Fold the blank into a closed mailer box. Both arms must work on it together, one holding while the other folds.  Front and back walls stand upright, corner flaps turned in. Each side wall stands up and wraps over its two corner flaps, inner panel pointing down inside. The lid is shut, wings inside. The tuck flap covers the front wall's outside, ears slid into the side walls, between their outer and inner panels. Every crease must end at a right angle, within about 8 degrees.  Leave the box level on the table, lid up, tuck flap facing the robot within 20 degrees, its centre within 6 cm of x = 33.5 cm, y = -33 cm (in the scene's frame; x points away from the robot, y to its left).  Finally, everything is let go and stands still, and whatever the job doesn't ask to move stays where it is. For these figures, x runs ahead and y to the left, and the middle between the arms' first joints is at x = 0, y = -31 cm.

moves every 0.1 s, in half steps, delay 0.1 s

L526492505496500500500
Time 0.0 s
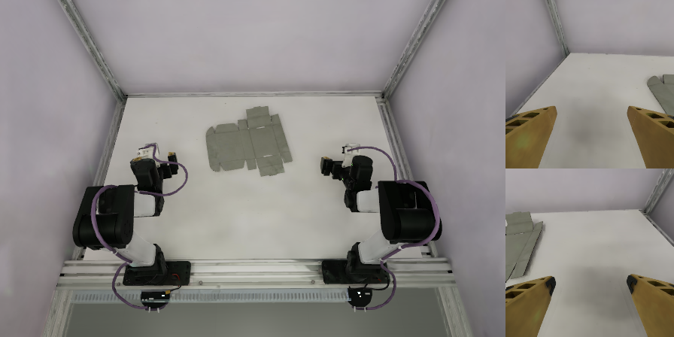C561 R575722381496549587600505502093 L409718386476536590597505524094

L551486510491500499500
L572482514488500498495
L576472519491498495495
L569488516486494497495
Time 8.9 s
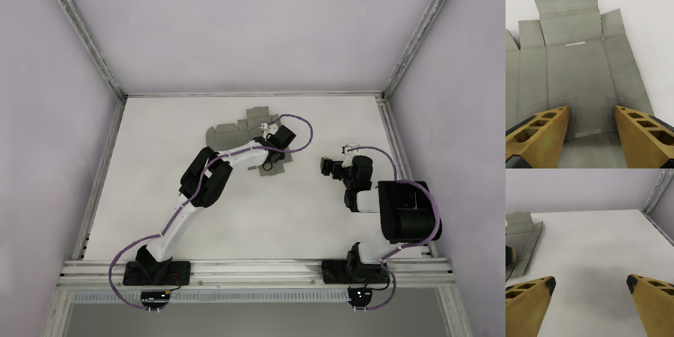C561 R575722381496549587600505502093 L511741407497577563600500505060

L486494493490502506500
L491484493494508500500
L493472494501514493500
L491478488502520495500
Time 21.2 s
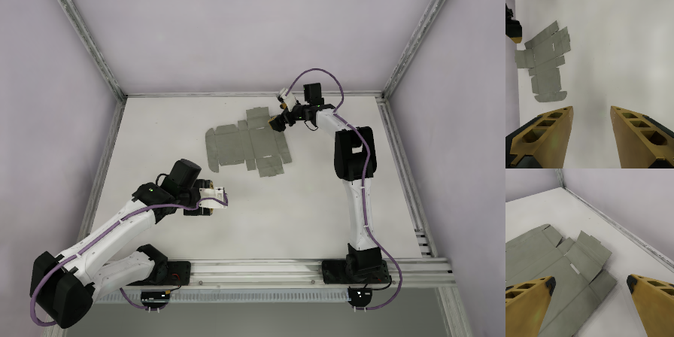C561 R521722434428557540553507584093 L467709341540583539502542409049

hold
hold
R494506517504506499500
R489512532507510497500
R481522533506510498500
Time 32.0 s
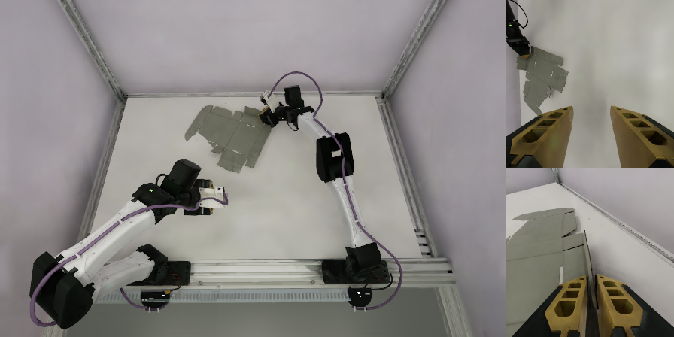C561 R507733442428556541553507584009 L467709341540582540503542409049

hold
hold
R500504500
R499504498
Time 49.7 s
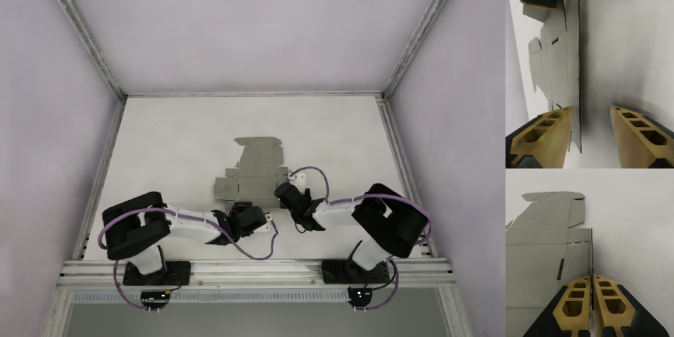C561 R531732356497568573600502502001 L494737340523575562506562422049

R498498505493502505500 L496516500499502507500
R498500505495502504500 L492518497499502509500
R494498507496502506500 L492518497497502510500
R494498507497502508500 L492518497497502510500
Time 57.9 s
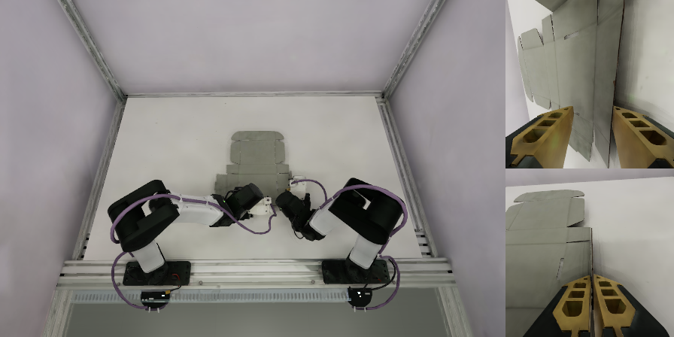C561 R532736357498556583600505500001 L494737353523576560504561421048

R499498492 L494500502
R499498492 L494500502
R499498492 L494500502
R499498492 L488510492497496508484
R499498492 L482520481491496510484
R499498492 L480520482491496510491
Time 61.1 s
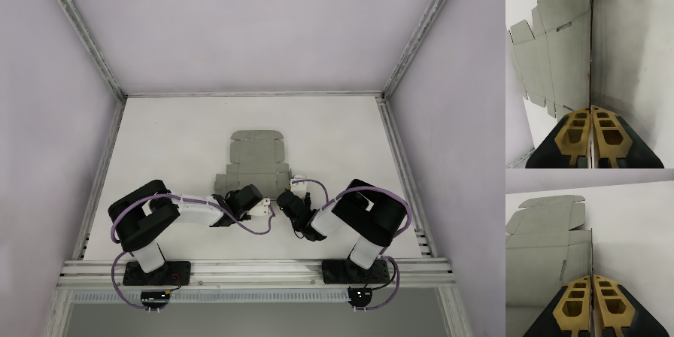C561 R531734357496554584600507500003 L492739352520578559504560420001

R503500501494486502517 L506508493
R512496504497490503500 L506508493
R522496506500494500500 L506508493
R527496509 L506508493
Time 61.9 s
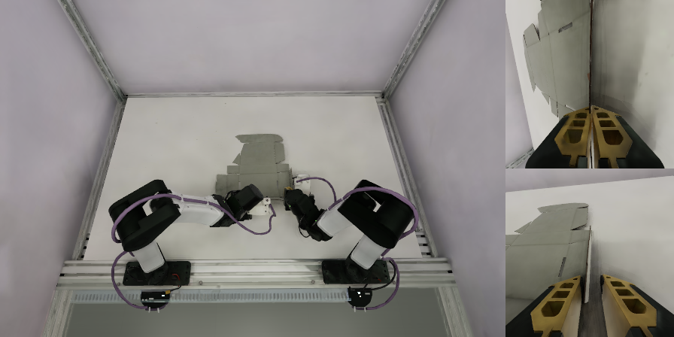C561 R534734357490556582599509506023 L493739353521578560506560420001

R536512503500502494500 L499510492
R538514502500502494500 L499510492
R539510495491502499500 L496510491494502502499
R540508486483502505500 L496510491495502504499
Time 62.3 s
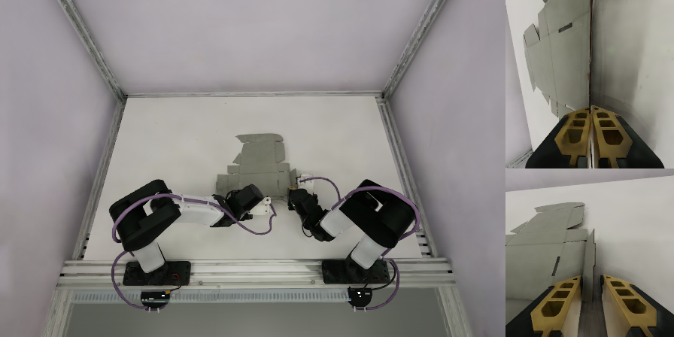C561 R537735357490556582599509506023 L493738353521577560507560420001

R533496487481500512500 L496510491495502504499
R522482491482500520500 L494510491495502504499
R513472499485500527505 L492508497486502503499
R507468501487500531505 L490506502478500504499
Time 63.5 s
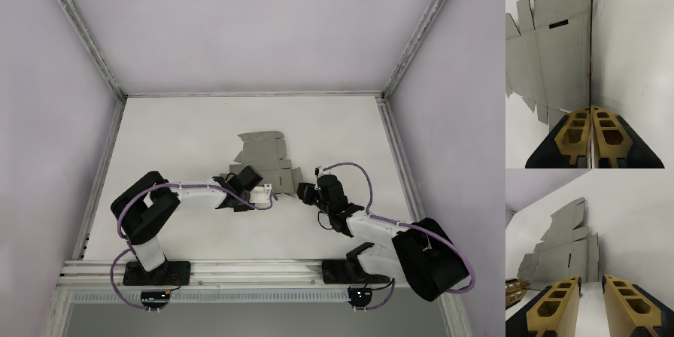C561 R543725355467565569592539507027 L496738355526589538510537408001

R487466510516460496500 L478510483461508511499
R488466509517458495500 L477510481463508510499
R488470509515456494500 L477510481463510510499
R488470509515456494500 L477510479462510508499
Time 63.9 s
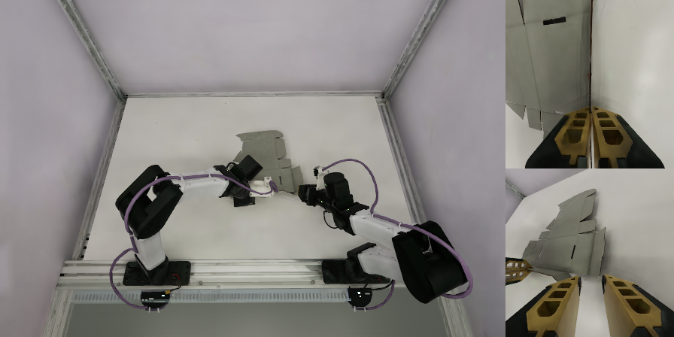C561 R543725354457565563590536524027 L496738355527593525511523403001

R487476510514456492505 L477510479461510509499
R487486505510456494505 L477510479461510509499
R488488503510456494500 L478512477470510510499
R491482504512456493500 L478512472478510509499
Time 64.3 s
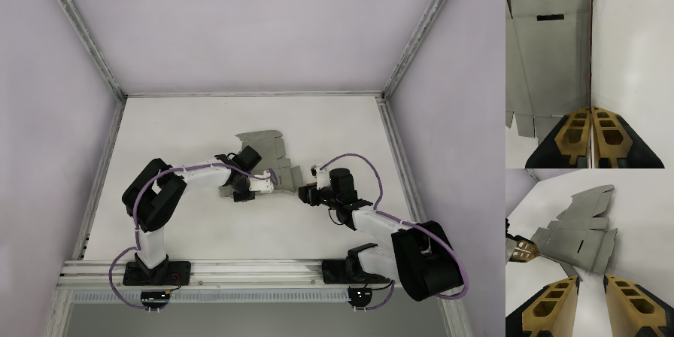C561 R542725354448566555585532542032 L496738355528595511511508401001

R490474506515456494500 L478512472485510510499
R490470508516454496500 L481510473487510510499
R491474506516456496500 L481510473487510510499
R492478501514456497500 L479510474487510510499
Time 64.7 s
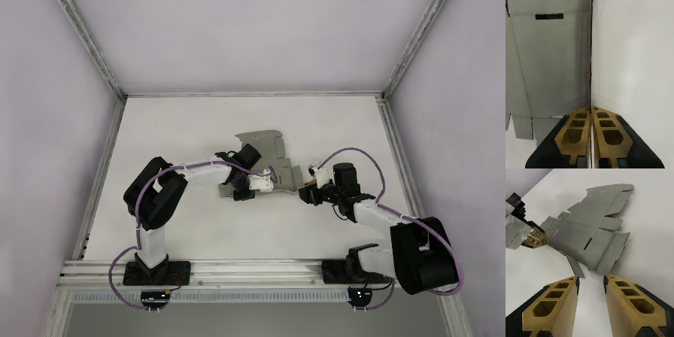C561 R541723354441566546576527559032 L496738355528595509511506401001

R493478499513456495500 L480510476487510510499
R494478500513456495500 L480512476487510510499
R496478500513456495500 L479510474487510510499
R497480497511456496500 L479510474487510510499
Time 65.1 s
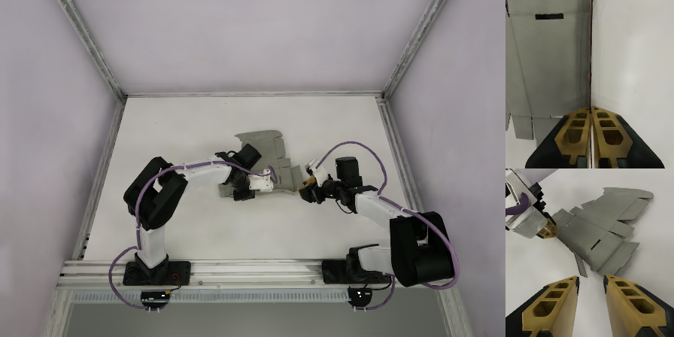C561 R541721354435566537564521574032 L496738355528595509511506401001

R496484495509456496500 L479512474487510510499
R498484494509456496500 L479510474487510510499
R497484493509456496500 L479510474487510510499
R499484492509458496500 L481510473487510510499
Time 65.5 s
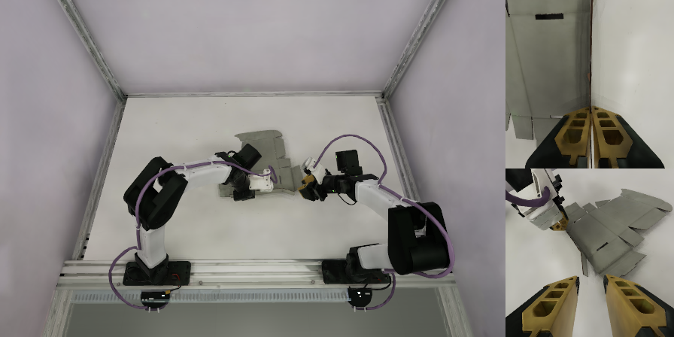C561 R540719354431568526548515586032 L496738355528595509511506401001

R499484492507458497500 L481510473487510510499
R500486489507458497500 L479510474487510510499
R500486489506458498500 L480510476487510510499
R499486486506458498500 L479510474487510510499
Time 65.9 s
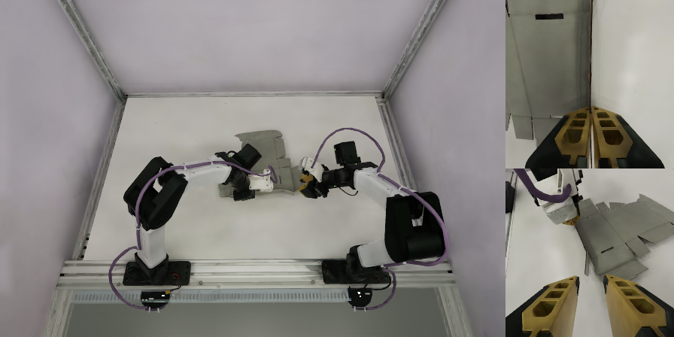C561 R539717355430570516530508595032 L496738355528595509511506401001

R502492484504458494500 L479510474487510510499
R505498485504458490500 L479510474487510510499
R504496483504458488500 L479510474487510510499
R507496484502460488500 L479510474487510510499
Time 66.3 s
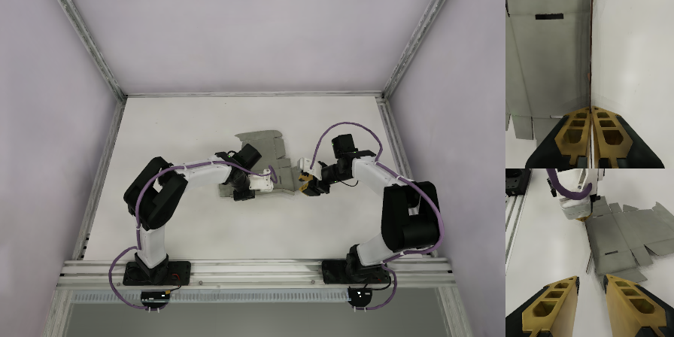C561 R539716355432573505511503599032 L496738355528596509511506401001

R502492484501470497500 L479510474488508509499
R501488487498484505500 L480510476488506509499
R501490487494492507500 L480510478488504509499
R501490491494496507500 L480510478489502511499
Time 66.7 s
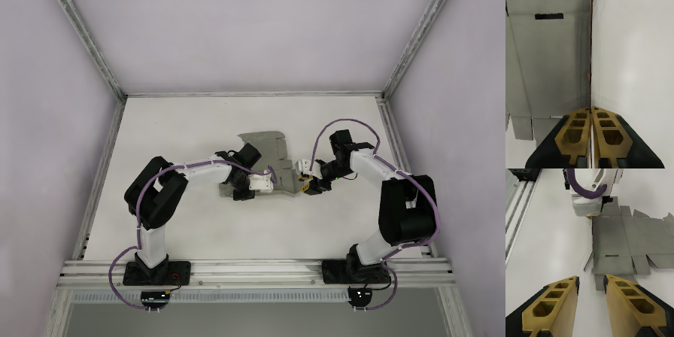C561 R539715354434575499497499600032 L496738355529596507507505400001

R500490494495498509500 L480510478491500510499
R499490498495500509500 L480510478491500510499
R499490498495500509500 L479510480491500510499
R499490498495500509500 L477510481491500510499
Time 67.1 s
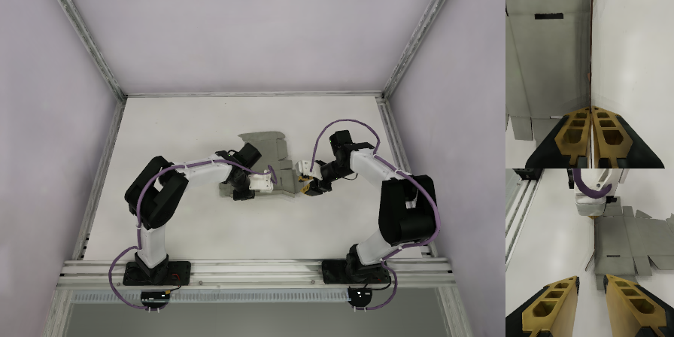C561 R539715354434576498496499600032 L496738355528596507507505400001

R499490498493500509500 L477510481491498510499
R499490498492500507500 L479510480491500510499
R499490498492500507500 L478510478491500510499
R497490499492502507500 L479510480491500510499
R498490501495502509500 L477510481491500510499
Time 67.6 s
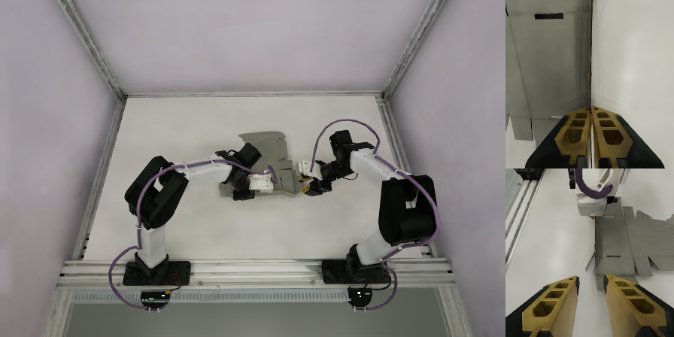C561 R539715354434575498495499600032 L496738355529596507507505400001

R500490500495502509500 L477510481491500510499
R500490500495502509500 L479510480491500510499
R499490498494502507500 L478510478491500510499
R497490499494502507500 L478510478491500510499
R497490499495502509500 L479510480491498510499
R500490500495502509500 L479510480491498510499
R500490500495502509500 L477510481491498510499
R500490500495502509500 L477510481491498510499
R497490499494502507500 L477510481491498510499
R497490499494502507500 L479510480491498510499
R497492499494500507500 L478510478491498510499
R499492498494502507500 L479510480491500510499
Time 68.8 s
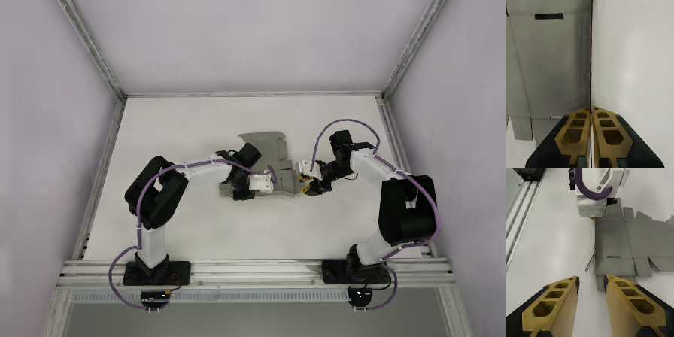C561 R539715354434575498495499600032 L496738355529596506507505400001

R500492500494502507500 L479510480491498510499
R500492500494500507500 L479510480491498510499
R500494500494500507500 L479510480491498510499
R500494500495502504500 L477510481491498510499
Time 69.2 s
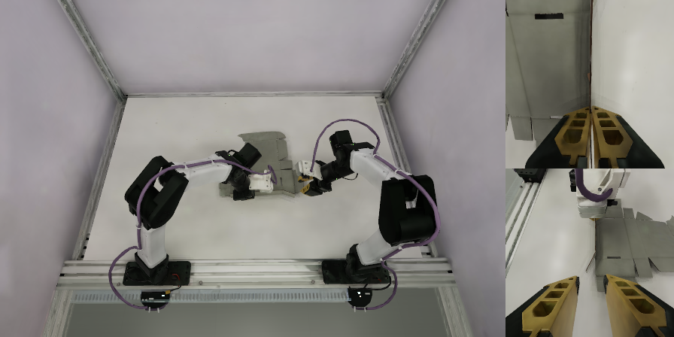C561 R539715353433575497495499600032 L496738355529596506507505400001

R500494500495502504500 L477510481491498510499
R500494500495502504500 L479510480491498510499
R500494500495502504500 L479510480491500510499
R500494500495502504500 L479510480491498510499
R500494500495502504500 L479510480491498510499
R501494502495502504500 L479510480493498509499
R501494502495502504500 L480510482493498509499
R501494502495502504500 L478510483491498510499
R500496500495502504500 L478510483493498509499
R500496500495502504500 L478510483493498509499
R502496499495502504500 L480510482493498509499
R502496499 L480510482493498509499
R503496501 L480510482493498509499
R503496501 L480510482493498509499
L478510483493498509499
L478510483493498509499
L478510483493498509499
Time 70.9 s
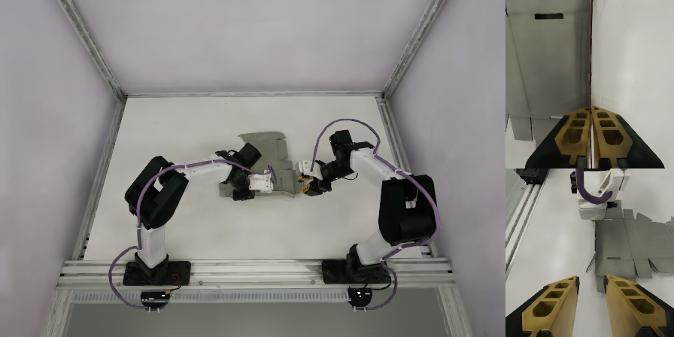C561 R539714353433574497495500600032 L496738355528596506507504400001

L480510482493500509499
L480510482493500509499
L480510482493498509499
L480510482492498507499
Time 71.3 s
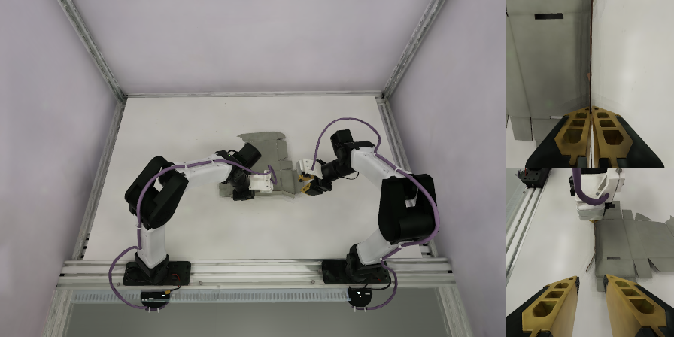C561 R539714353432573496496502600032 L496738355528596506507504400001

L480510482492498507499
L480510482493498509499
L480510482493500509499
L480510482493500509499
L480510482493498509529
L480510482493498509529
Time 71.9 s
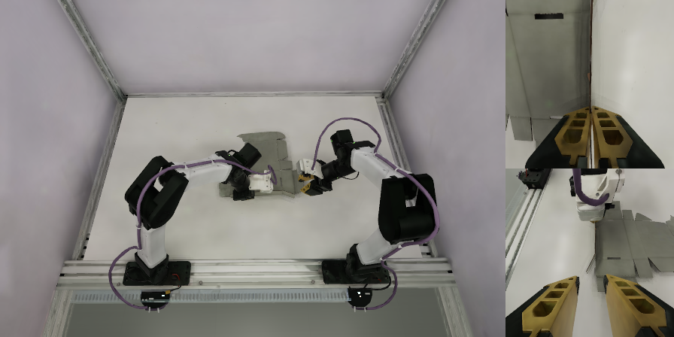C561 R539714353432573496496502600032 L496739354528596505507504400006

L486506491496498506519
L504488511505498496500
L515480522512500491500
L515480522512500491500
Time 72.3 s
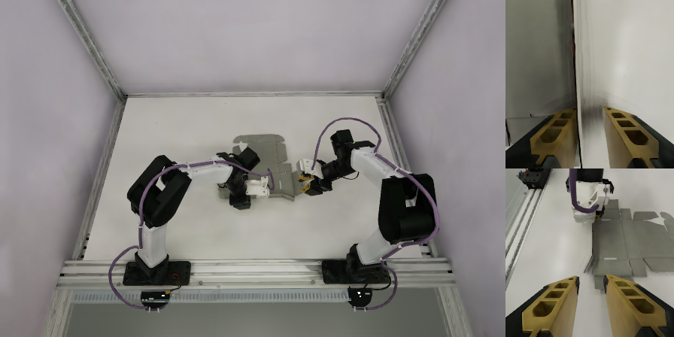C561 R539714353432573496496502600032 L491742349521598498507496400029

L517480521512500491500
L517480521512500491500
L516450524515500488500
L515420526520500486500
L515418526520500486500
L514410531521500483500
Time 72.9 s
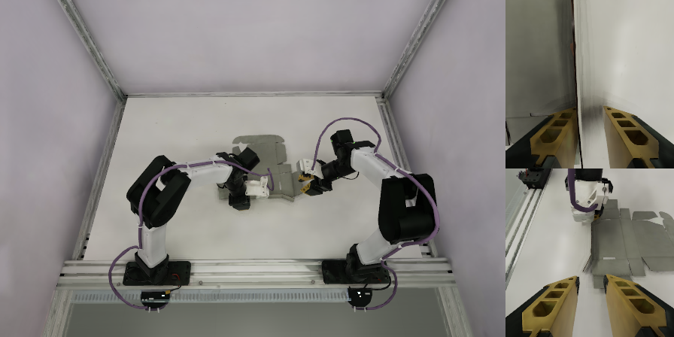C561 R539714353432573496496502600032 L490741348520598497507495400029

L514410535521500483500
L512408536520500486500
L512404541522500485500
L516416552522486478500
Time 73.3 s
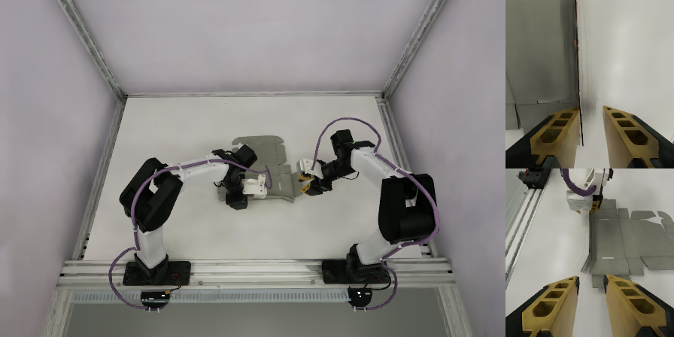C561 R539714353432573496496502600032 L488736347520598495507494400029

L517434560520474470500
R481518506504500499500 L514444563516462470500
R459536510506502500500 L513446559513458469500
R442544510506504500505 L514444557513456469505
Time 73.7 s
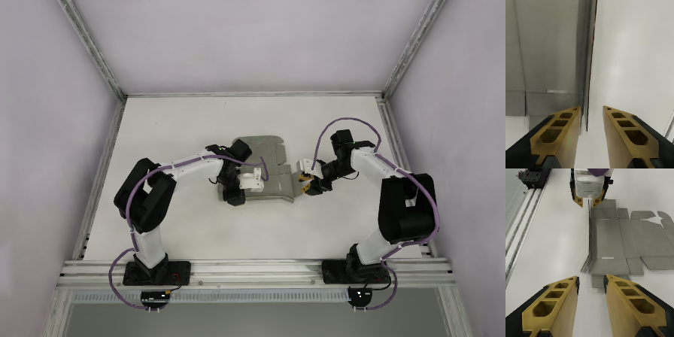C561 R539714354432573496496501600032 L486733349523597495518491402029

R433548505502504499505 L514442557513456469505
R435542509502506499500 L515440559513454469500
R439538514504508499500 L513440559512454470500
R438540512504508499500 L513440559512454470500
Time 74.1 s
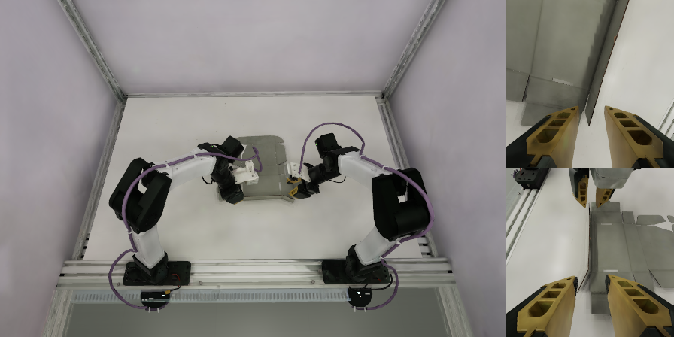C561 R529720353431572495494502600036 L484733351529596495538484409033

R438540512504508499500 L511440560514454471500
R457544511504508499500 L511440560514454471505
R478548509506508498500 L511440560514454471505
R492552507506508498500 L510440563514452471500
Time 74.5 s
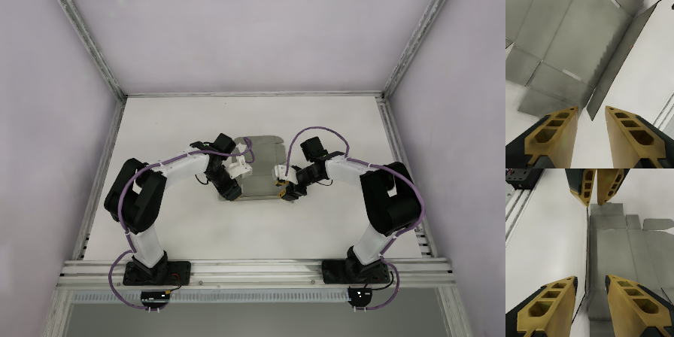C561 R521725354431572495495502600036 L481732353534594496556476421036

R494554507506506498500 L510440563515452473500
R494554507506504498500 L510438563515452473500
R493552505506502498500 L509438565517454472500
R494536502 L507438566517454472505
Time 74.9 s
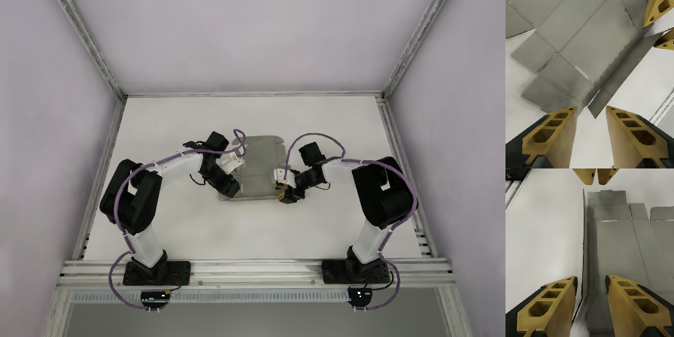C561 R521732354431572495497504600036 L479731355539592498571468437037

R496520501504502499500 L507436566517452472505
R496510501 L507436566517452474500
R496508500 L507434566517452474500
R496508500 L503434568517452474500
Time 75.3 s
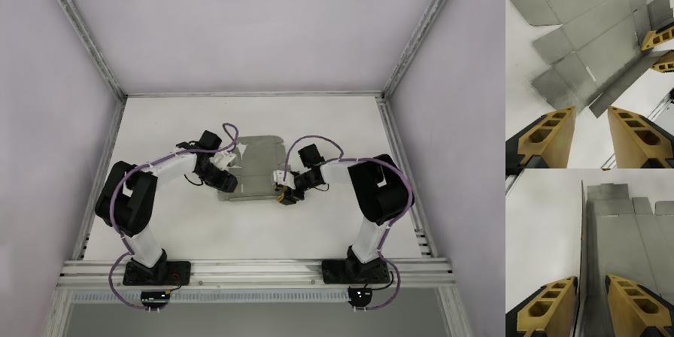C561 R521734354431572495497504600036 L477730357543590501581462456042

R496508500 L502434570517452474500
R496508500 L501434568518452476505
R496508500 L502434570520454475505
R497508499 L501434568520454475500
